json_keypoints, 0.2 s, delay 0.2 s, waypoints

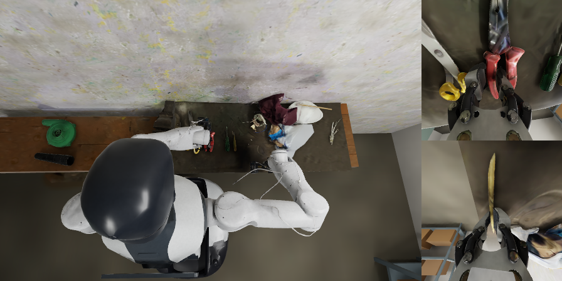R 213 -525 12, 0 0 -100, 100 1 0, 6. L 391 -146 18, 21 -11 -97, -13 -99 8, 21. Camera 75 -176 1242, 24 0 -97, -1 -100 0
{"right": {"points": [213.0, -524.4, 132.0, 199.9, -524.7, 12.0, 225.5, -524.3, 11.9]}, "left": {"points": [365.3, -132.6, 134.4, 388.1, -166.0, 19.6, 393.6, -125.4, 16.2]}}

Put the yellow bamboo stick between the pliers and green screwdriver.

{"right": {"points": [211.9, -524.7, 150.0, 202.7, -524.8, 29.9, 222.7, -524.2, 30.0]}, "left": {"points": [365.1, -132.2, 134.3, 389.4, -155.2, 18.7, 392.1, -135.5, 17.0]}}
